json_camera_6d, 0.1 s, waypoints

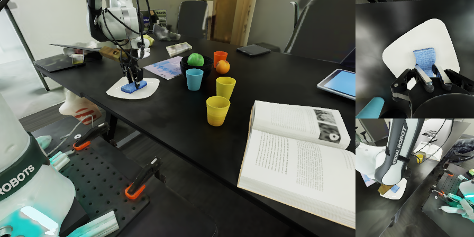R -203 -157 849, 1 80 60, -74 -40 55, 47. Camera 395, 0 -81 -59
{"arm": {"position": [-0.203, -0.157, 0.849], "rotation": [-0.676, 0.446, -0.587, -0.737, -0.398, 0.547], "gripper": 0.047}}

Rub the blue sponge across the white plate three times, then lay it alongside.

{"arm": {"position": [-0.232, -0.170, 0.865], "rotation": [-0.679, 0.434, -0.592, -0.734, -0.399, 0.550], "gripper": 0.007}}
